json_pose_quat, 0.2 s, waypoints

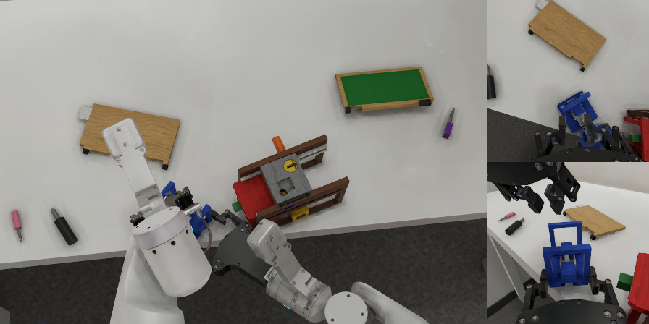R 512 111 34, 66 73 -17, 74 -67 -2, 51. L 534 169 114, 53 11 -84, 36 -93 10, 24. Camera 193 89 1060, 38 -5 -92, -12 -99 0
{"right": {"position": [0.512, 0.111, 0.034], "rotation": [0.265, -0.703, -0.305, -0.585], "gripper": 0.051}, "left": {"position": [0.534, 0.169, 0.114], "rotation": [0.003, -0.941, -0.188, -0.281], "gripper": 0.024}}

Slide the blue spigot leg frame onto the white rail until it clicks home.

{"right": {"position": [0.511, 0.111, 0.035], "rotation": [0.269, -0.702, -0.306, -0.584], "gripper": 0.010}, "left": {"position": [0.535, 0.177, 0.108], "rotation": [-0.005, -0.956, -0.114, -0.271], "gripper": 0.022}}
